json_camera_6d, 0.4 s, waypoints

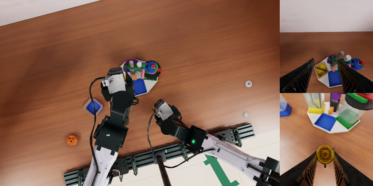R 80 66 838, -48 -48 73, 73 -69 3, 36. L -79 -68 673, -10 -83 55, 99 -14 -4, 59. Camera 888, 0 -4 -100
{"right": {"position": [0.080, 0.066, 0.838], "rotation": [-0.487, -0.544, -0.683, 0.727, -0.686, 0.028], "gripper": 0.036}, "left": {"position": [-0.079, -0.068, 0.673], "rotation": [-0.116, -0.539, -0.834, 0.989, -0.144, -0.045], "gripper": 0.059}}

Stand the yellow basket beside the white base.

{"right": {"position": [0.061, 0.089, 0.862], "rotation": [-0.497, -0.525, -0.691, 0.708, -0.706, 0.028], "gripper": 0.026}, "left": {"position": [-0.079, -0.068, 0.673], "rotation": [-0.116, -0.539, -0.834, 0.989, -0.144, -0.044], "gripper": 0.060}}
